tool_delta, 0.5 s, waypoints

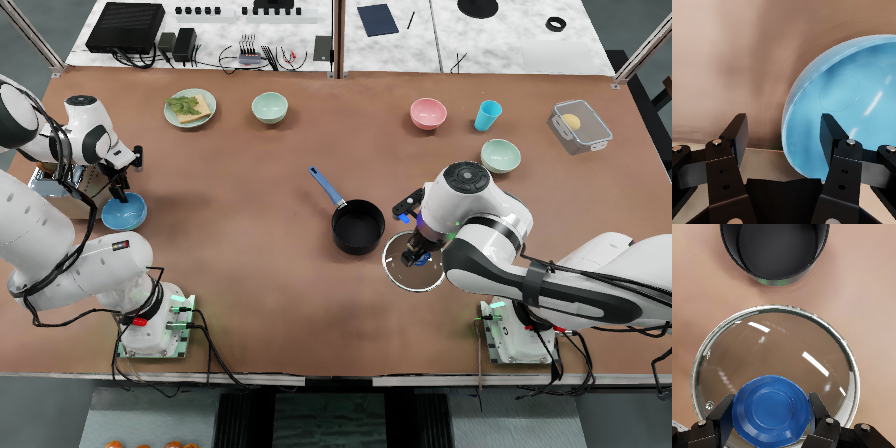R 213 817 308, 0 100 0, 78 0 63, 63. L -693 994 589, -16 96 -21, 25 -17 -95, 58. Camera 1054, 1 90 43, 100 -1 0

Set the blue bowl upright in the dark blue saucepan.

R500500500500500500459 L500500500500500500458
